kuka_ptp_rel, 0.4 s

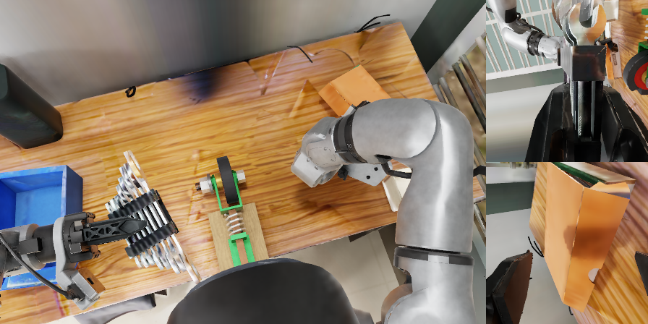R joints -105 -43 132 -4 -45 -29 69, 303 -251 57, 43 -69 -58, -32 49 -81, 79. L joints -45 80 -41 11 85 -70 78, 208 124 165, -6 -100 -3, 16 2 -99, 19. Camera 87 15 698, 30 -8 -95, -27 -96 0

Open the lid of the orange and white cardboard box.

R: PTP_REL {A1 2.46, A2 -2.46, A3 -3.30, A4 3.67, A5 -4.34, A6 -4.25, A7 -1.94}
R: GRIP(79.3)
L: GRIP(0.0)
